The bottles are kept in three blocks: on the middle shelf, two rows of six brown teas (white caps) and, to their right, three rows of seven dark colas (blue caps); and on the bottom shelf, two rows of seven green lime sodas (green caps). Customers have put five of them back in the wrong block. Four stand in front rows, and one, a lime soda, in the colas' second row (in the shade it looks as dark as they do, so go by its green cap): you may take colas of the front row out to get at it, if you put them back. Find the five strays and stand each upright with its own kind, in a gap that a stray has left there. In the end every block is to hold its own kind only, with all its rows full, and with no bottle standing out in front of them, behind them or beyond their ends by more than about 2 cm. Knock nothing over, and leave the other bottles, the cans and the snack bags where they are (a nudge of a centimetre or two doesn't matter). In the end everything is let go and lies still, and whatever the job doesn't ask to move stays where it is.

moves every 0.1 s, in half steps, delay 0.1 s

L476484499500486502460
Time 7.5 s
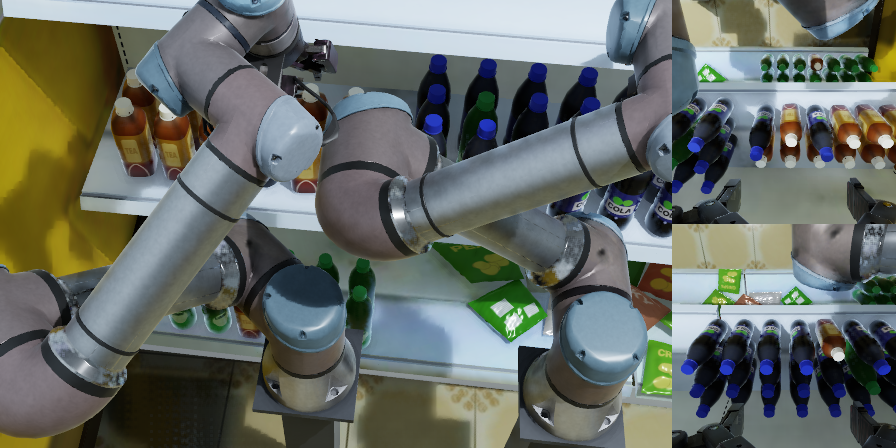C555 R614716447505588547401499511087 L481715461506589546401501512087

L451466497502472502460
L427450498502458502460
L411438498502450502490
L403432497502446502473
L399430497502444502489
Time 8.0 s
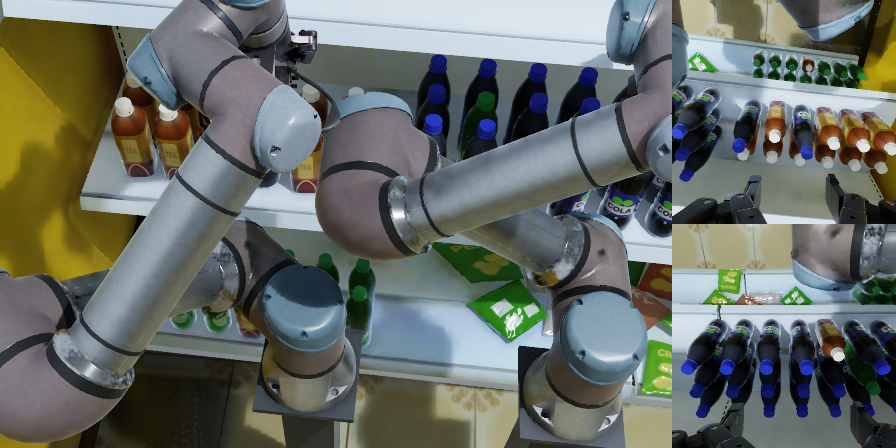C555 R614716447505588547401499511087 L472710461497588547400500494047

L399430495502442502500
L399428495502442502500
L397428495502442502500
L397428495502442500500
L421446497502456500500
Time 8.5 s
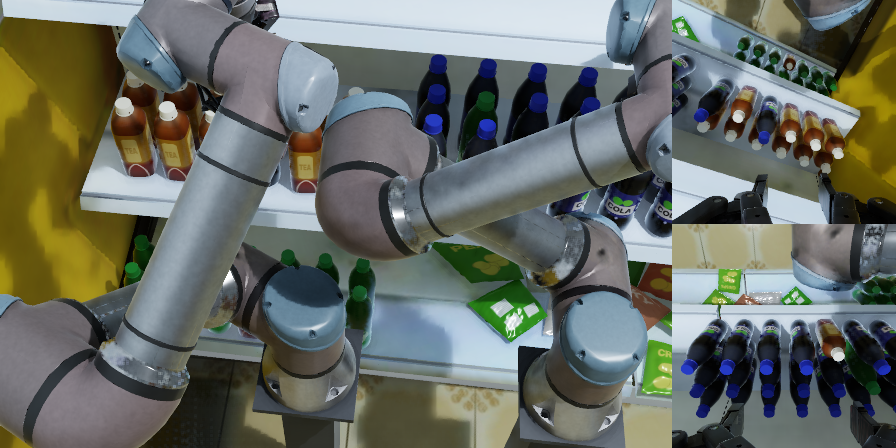C555 R614716447505588547401499511087 L457699460483588545406500465045

L445462498502470500500
L470478499502482500500
L486488500500492500500
L494494501
L498496500
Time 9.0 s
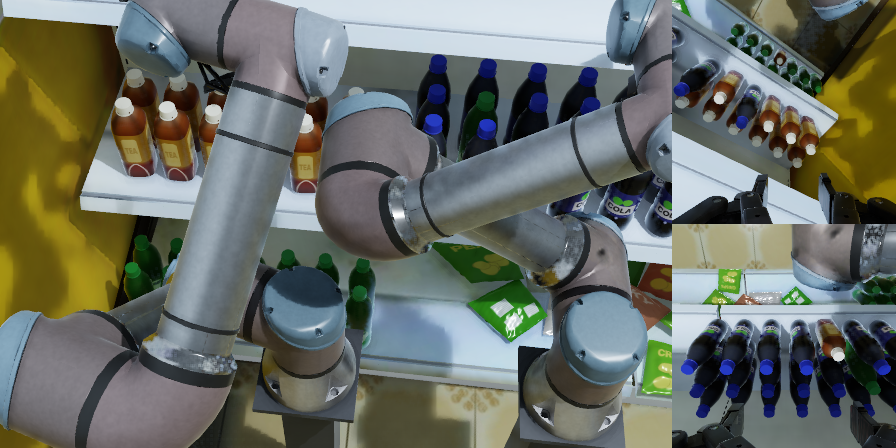C555 R614716447505588547401499511087 L450695460477587543412500453045

hold
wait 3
R498514498498498500500
R489550491492496503500
R478604480483492506500
R466662470473488507500
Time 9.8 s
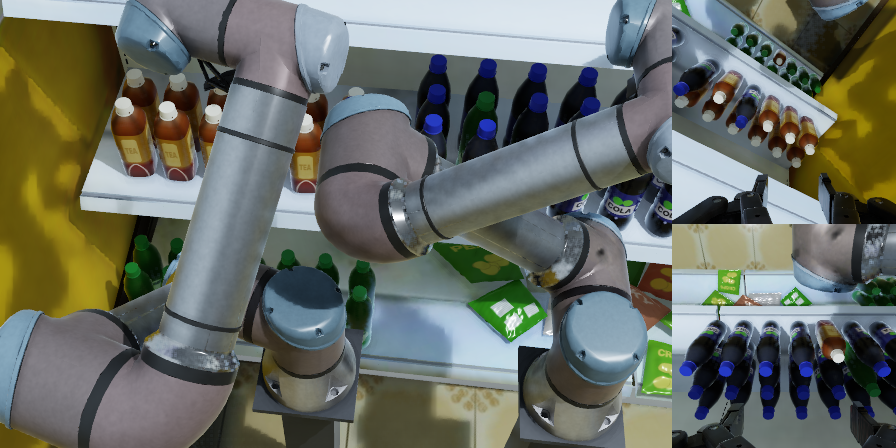C555 R613722446503590544401498510087 L450694460477588542412500453045

R457710460464486506500
R453740455460484502500
R453746455460484498500
R457726459465486496500
R466680466473490493500
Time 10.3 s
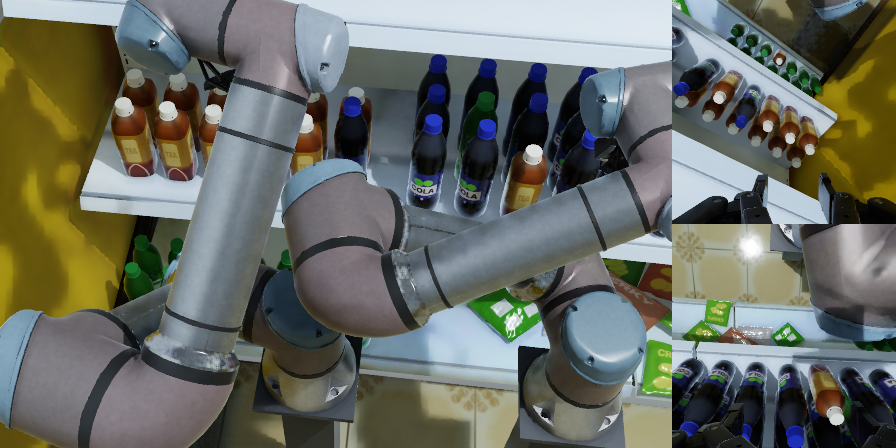C555 R607752440499596528400498503087 L450694460477588542412500453045

R477622476481494494500
R486572485489496495500
R493538493494498499500
R496518496
R498508498
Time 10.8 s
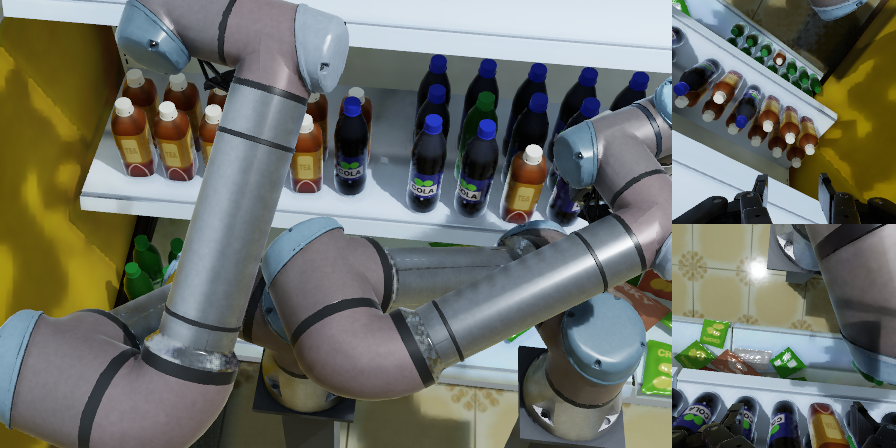C555 R604767437500598521400500500087 L450694460477588542412500453045

hold
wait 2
R497504512504496500500
R487512546516488502500
R468522592533476504500
R439528640551462508500
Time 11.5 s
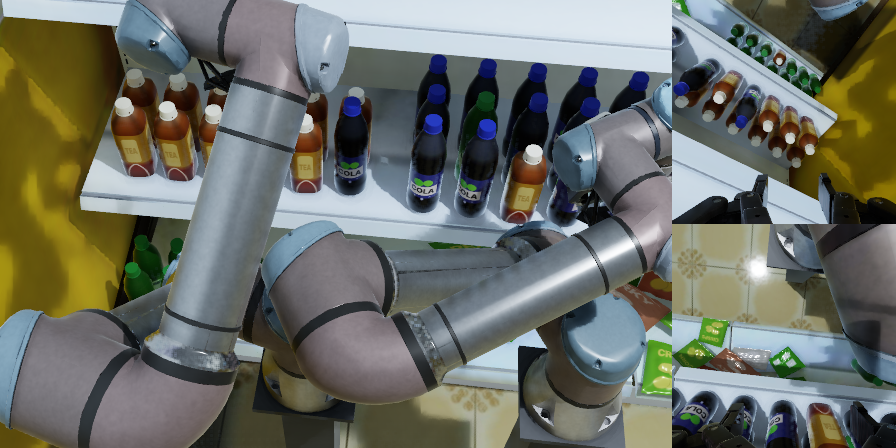C555 R603768440499597524400500497087 L450694460477588542412500453045

R405528674568450515500
R366520688581440519500
R335506677585434523500
R318494651581434525500
R323484612573440522500
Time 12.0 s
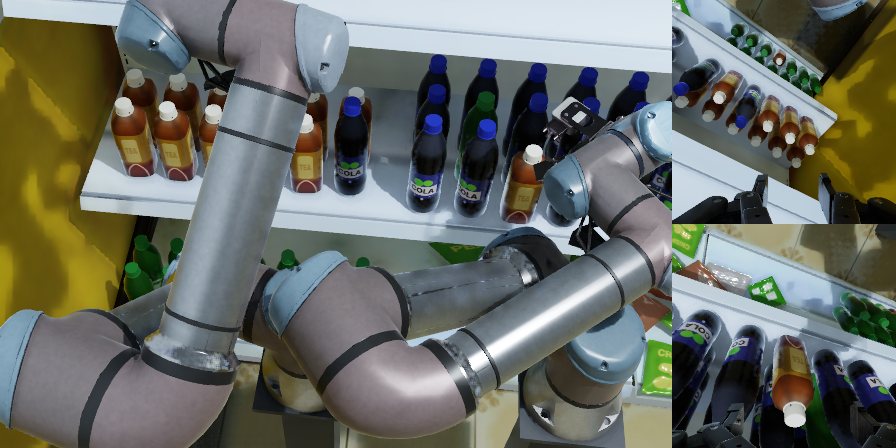C555 R583771469477578558406498466087 L450694460477588542412500453045

R355482575556454518500
R400484541538468512500
R440490521521482508500
R467494510511490505500
R485496506504496504500
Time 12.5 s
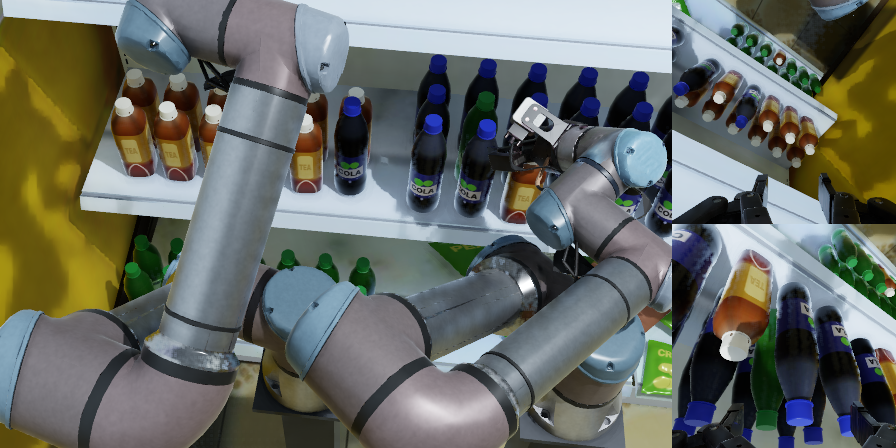C555 R569769476462564567413500451087 L450694460477588542412500453045

R492498503
hold
hold
hold
R495506509500500500467
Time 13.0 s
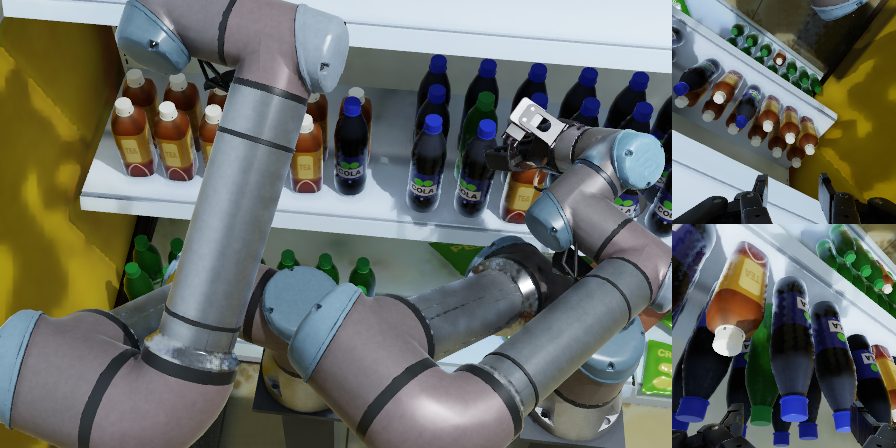C555 R568769476461564567413500450087 L450694460477588542412500453045

R488512517500500500467
R485516526500500500467
R481520532
R483518528500500500479
R481518530500500500493
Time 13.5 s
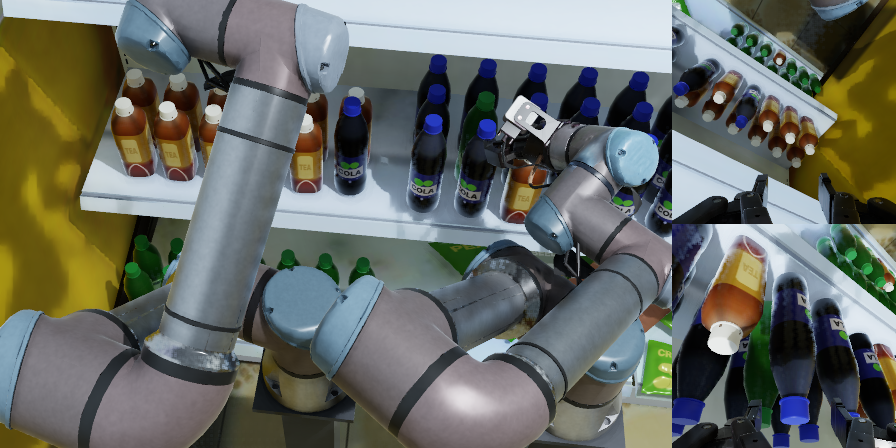C555 R566771479461564567413500450054 L450694460477588542412500453045

R481520530
R479522532
R478522535
R481520530
R485514526
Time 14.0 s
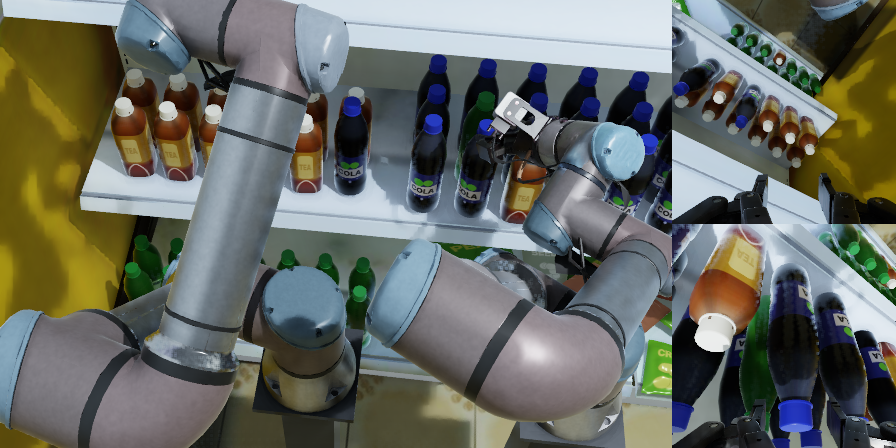C555 R563774484461564567413499450054 L450694460477588542412500453045

R488508521
R492504515500500498460
R495502511502500498460
R497498508502500498460
R499498506
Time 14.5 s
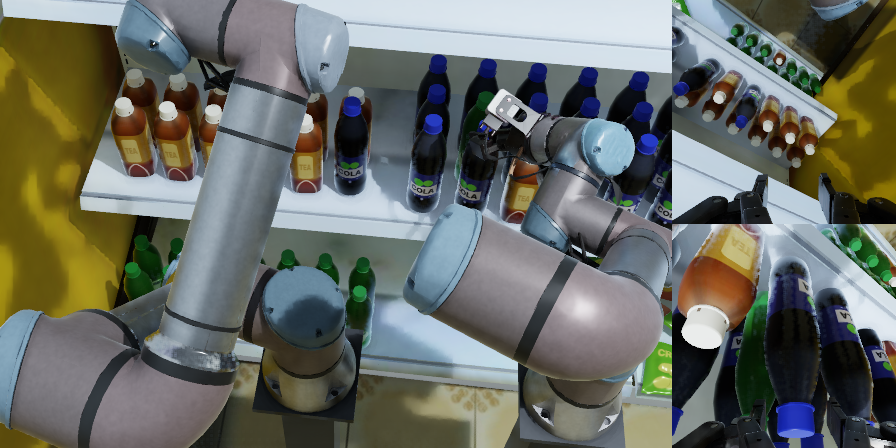C555 R561775486461564567413500450042 L450694460477588542412500453045

R498498504500500500460
R498498504500500500468
R500486504500500500468
R500474502500500500468
R495474492498508498490
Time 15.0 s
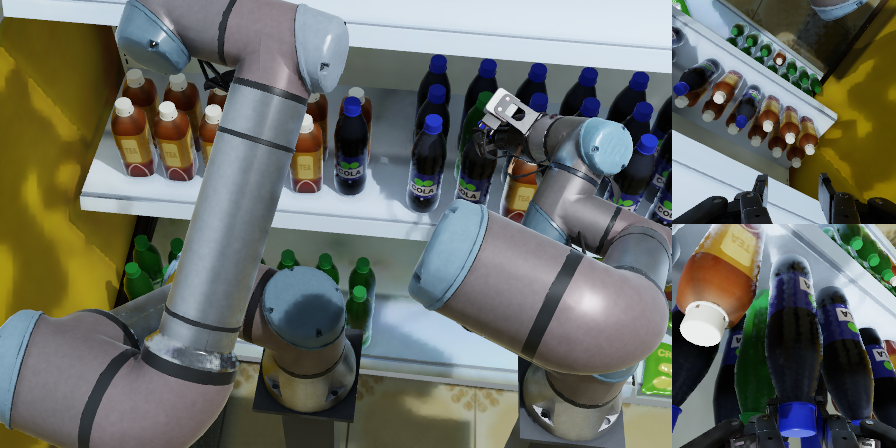C555 R561775487461564567413500450032 L450694460477588542412500453045

R488476483496516496490
R481484474494524497490
R481488474496524496490
R481490470494526497490
R478492466494528497490
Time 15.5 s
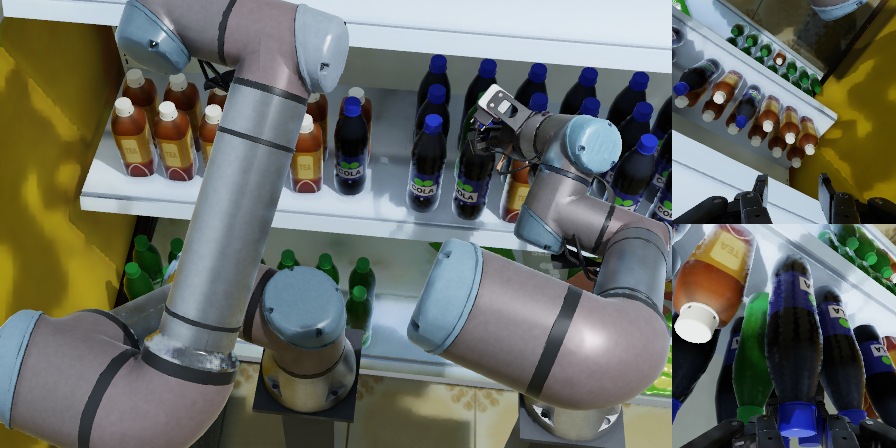C555 R558772483469567568409499460032 L450694460477588542412500453045

R478492464494530497490
R478494468494528497490
R478494466494530497490
R478494466494530497490
R478492464494532497490
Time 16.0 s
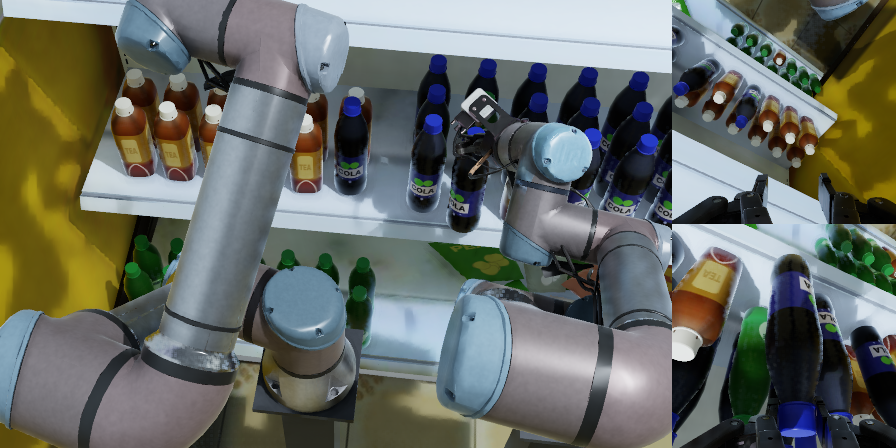C555 R555772478480570569404499472032 L450694460477588542412500453045

R480490468494528497490
R456470465502520500490
R433450461512512501490
R411430456521504504490
R396418453527500503490
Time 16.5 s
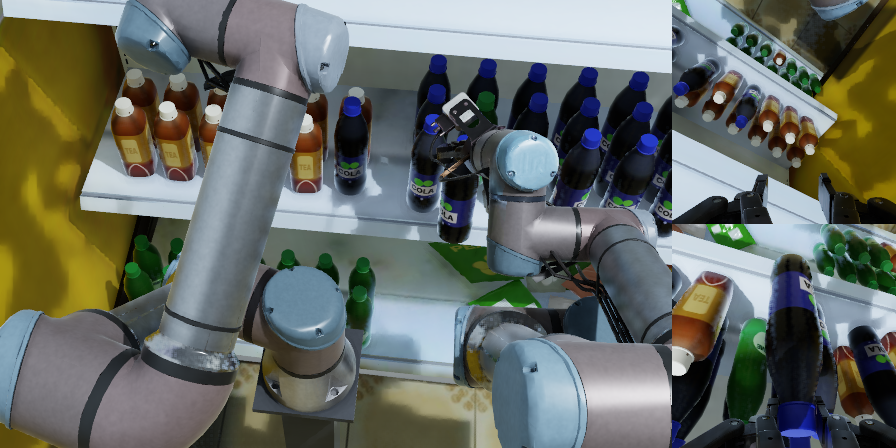C555 R549769473488570570401500483032 L450694460477588542412500453045

R388412450529498505490
R384408449531496505490
R411428460523498506490
R439448473517498504490
R466468486510498503490
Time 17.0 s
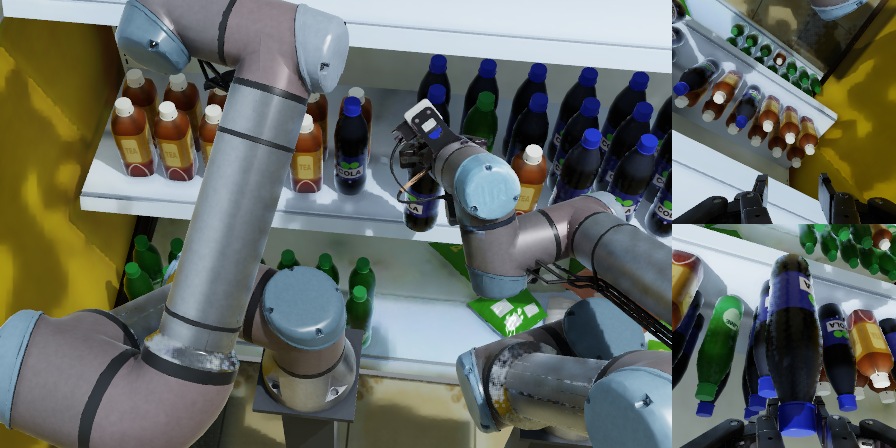C555 R533757465486560579402500482032 L450694460477588542412500453045

R483482494506500501490
R492488499
R496492500
R498492502
R500494502
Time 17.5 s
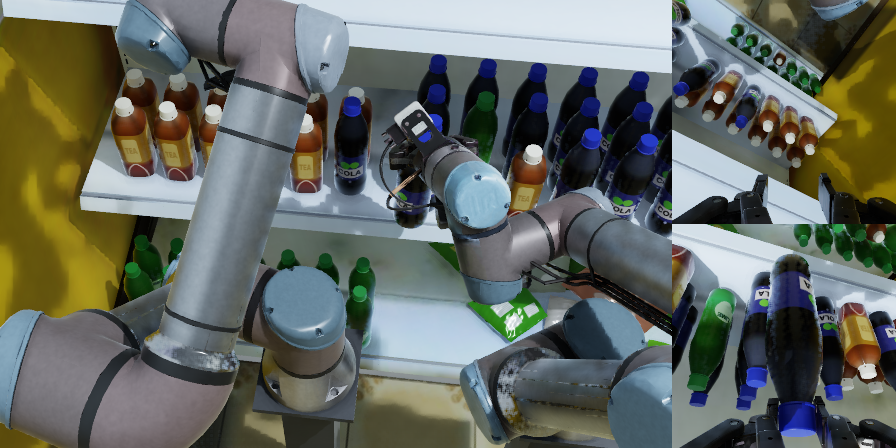C555 R531756465485558580402500482032 L450694460477588542412500453045

R500494502
R500494502
R491502513500496500490
R472522539496488498490
R450550572492478497490
R433578600490470497490
R428592611488466497490
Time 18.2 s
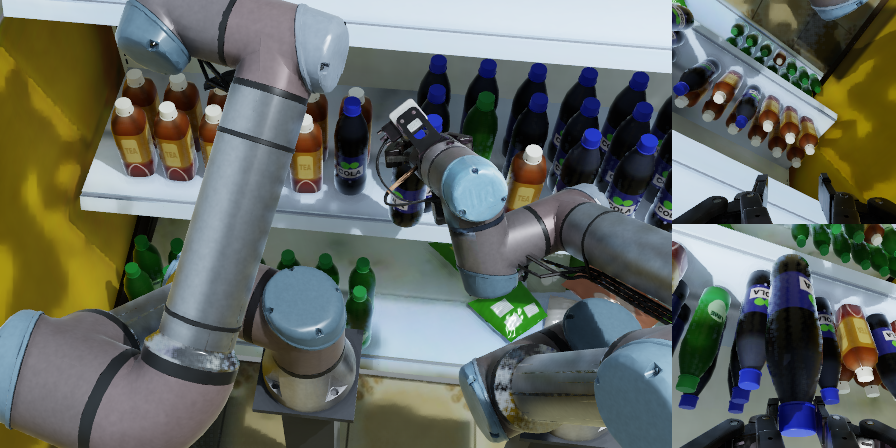C555 R527760470481560577403501476032 L450694460477588542412500453045

R438586597492470499490
R457562569494480499490
R475536543498488500490
R489518523500494500490
R495506513
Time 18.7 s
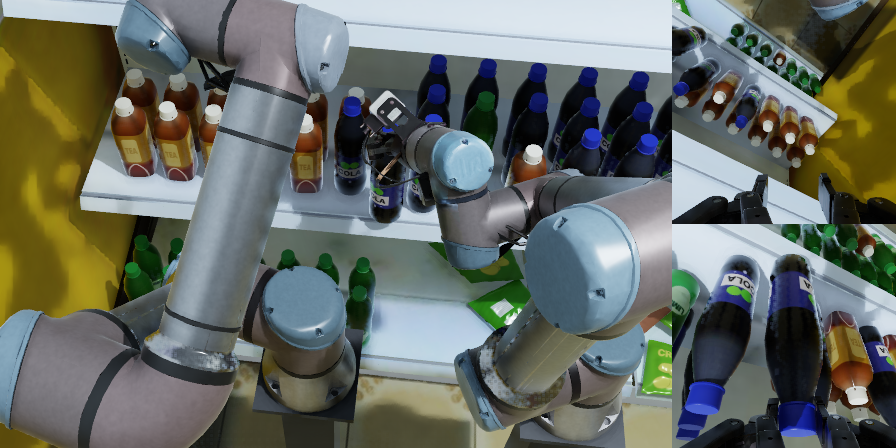C555 R520771481473564572406500465032 L450694460477588542412500453045

R497500508
R499496506
R498496504
R500494504
R500494504
R500494504
R502496516500502500490
R505496528500506500490
R506498538500510500490
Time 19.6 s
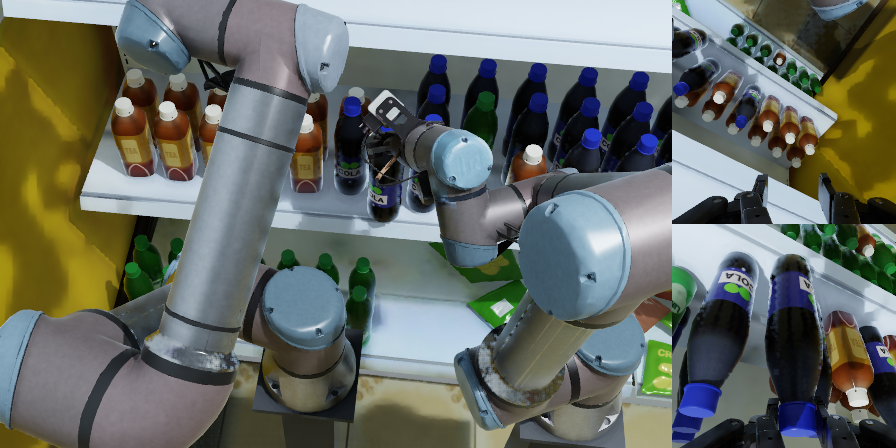C555 R520771482473564572407500464032 L450694460477588542412500453045

R509500545500512500490
R509500547500514500490
R507498542502512500490
R507498542502512500490
R507500544502512500490
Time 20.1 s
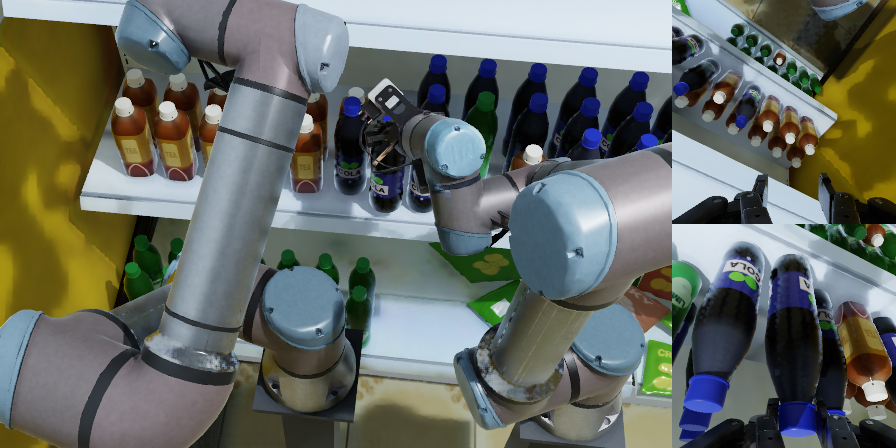C555 R521771489478564574404500471032 L450694460477588542412500453045

R507500545500512500490
R507500547500512500490
R508500549500514500490
R509500541500512500490
R509500541500512500490
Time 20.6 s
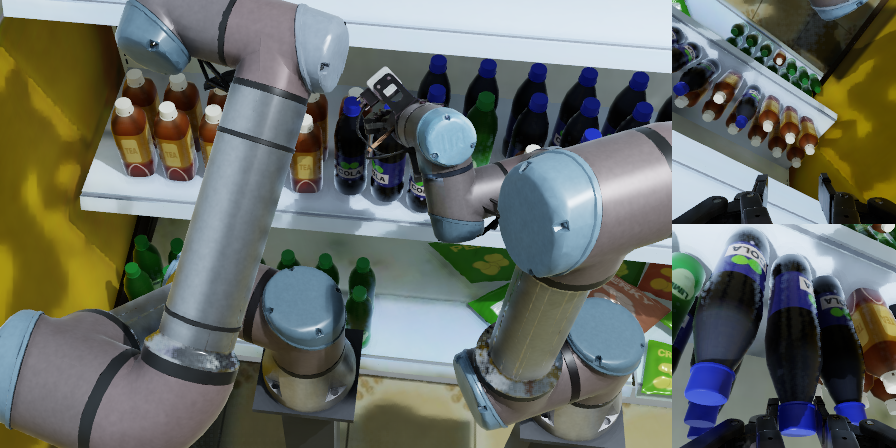C555 R522772495482564575403500476032 L450694460477588542412500453045

R509500541500512500490
R507500545500512500490
R507502547500512500490
R508502549502514500490
R507500542502512500490
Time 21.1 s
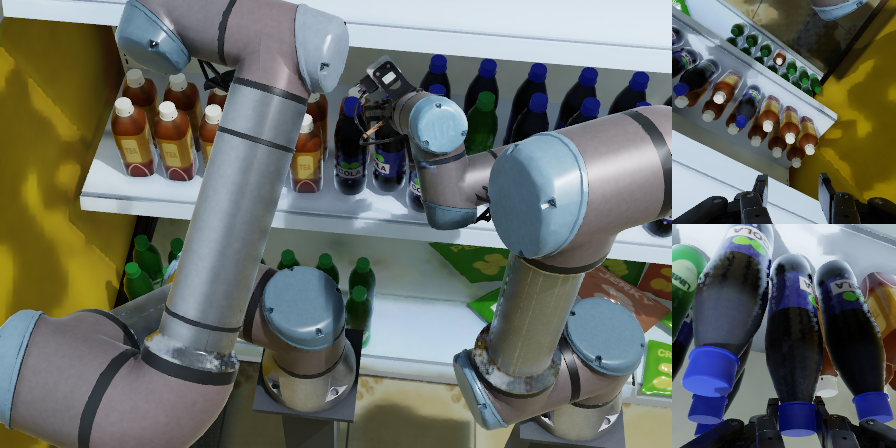C555 R523772502487564576402500482032 L450694460477588542412500453045

R505506530502508500490
R504510520
R501514512
R501514506
R502510504500502500523
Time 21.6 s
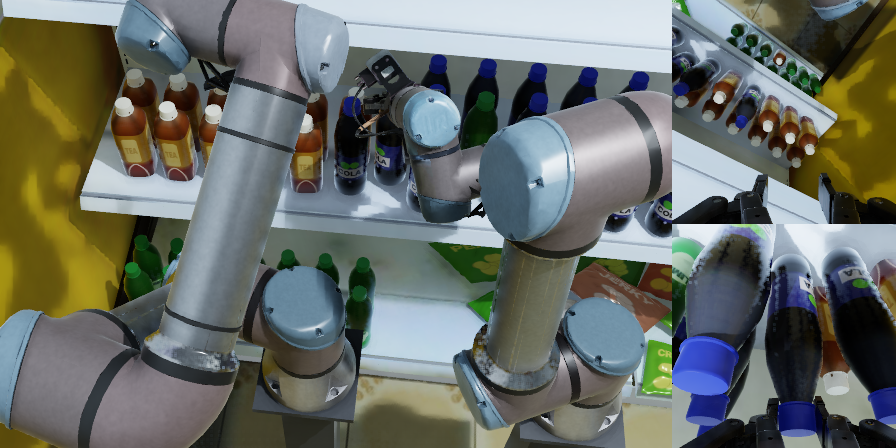C555 R523774505489564576401500486032 L450694460477588542412500453045

R502506502500502500523
R502504500500500500523
R502502500500500500523
R506480465500500500520
R511458432
